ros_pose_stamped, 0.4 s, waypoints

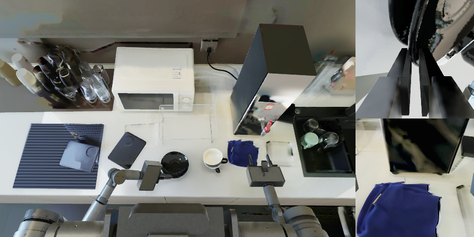R 362 -418 187, 91 0 -41, 1 -100 0, 80. L 289 33 55, 7 -84 -53, 73 -32 61, 5. Camera 25 -20 1368, 42 0 -91, 1 -100 0
right_pose: {position: {x: 0.3615, y: -0.4183, z: 0.1871}, orientation: {x: -0.839, y: -0.003, z: -0.543, w: 0.001}}
right_gripper: {position: 0.0800}
left_pose: {position: {x: 0.2894, y: 0.0330, z: 0.0553}, orientation: {x: 0.797, y: 0.362, z: -0.164, w: 0.455}}
left_gripper: {position: 0.0050}

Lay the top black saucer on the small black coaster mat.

right_pose: {position: {x: 0.3603, y: -0.4164, z: 0.1849}, orientation: {x: -0.839, y: -0.003, z: -0.543, w: 0.001}}
left_pose: {position: {x: 0.2865, y: 0.0325, z: 0.1164}, orientation: {x: 0.797, y: 0.358, z: -0.162, w: 0.459}}
left_gripper: {position: 0.0000}
